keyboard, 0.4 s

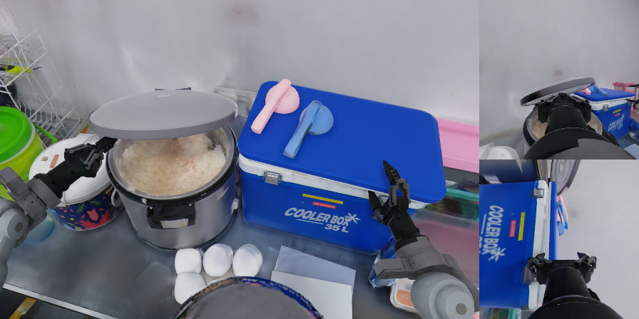R 335 622 474, -15 0 99, 0 -100 0, 102. L -280 565 540, 62 -5 79, 79 -2 -62, 0. Camera 1027, 1 77 64, 100 -2 0

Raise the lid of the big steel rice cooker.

L> a5 r75 w60 i2 q5 l2
